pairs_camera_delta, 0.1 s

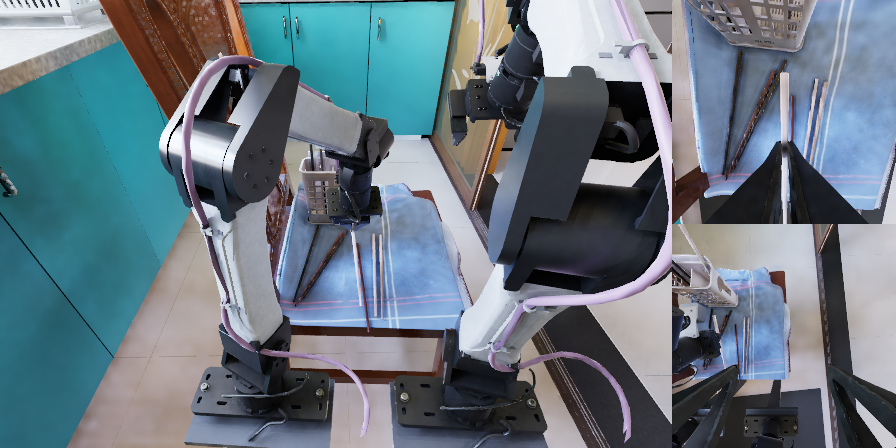R 236 -135 535, 7 39 92, 100 0 -8, 90. L 35 4 720, 2 55 84, 100 -6 2, 5. Camera 556, -4 -79 -62

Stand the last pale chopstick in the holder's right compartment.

R: position x=+0 y=+0 z=+0 | L: position x=+2 y=-4 z=+1 rotation rx=+0.5 ry=+0.3 rz=-0.3 grip=-5
